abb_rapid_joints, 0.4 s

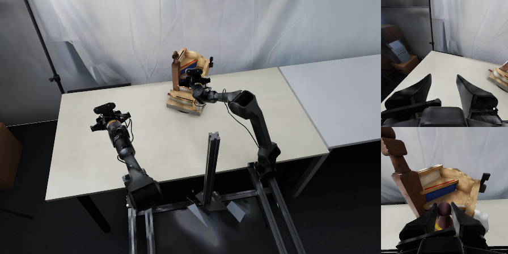R joints 38 122 -83 73 -38 -54, 527 -47 208, 97 0 -24, 0 -100 0, 30. L joints 17 41 -34 3 24 -4, 248 377 285, 86 29 -43, 31 -95 -1, 53. Camera -560 166 1146, 62 -12 -78, -18 -98 0
T_ROB_R: MoveAbsJ [37.5,121.9,-83.2,72.8,-37.6,-54.1], vmax, fine, tool0;
T_ROB_R: g_MoveTo 30.3;
T_ROB_L: MoveAbsJ [16.5,41.3,-34.2,3.5,23.7,-4.1], vmax, fine, tool0;
T_ROB_L: g_MoveTo 53.3;

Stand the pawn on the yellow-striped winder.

T_ROB_R: MoveAbsJ [37.8,122.7,-81.7,70.2,-38.6,-50.6], vmax, fine, tool0;
T_ROB_R: g_MoveTo 16.9;
T_ROB_L: g_MoveTo 53.8;
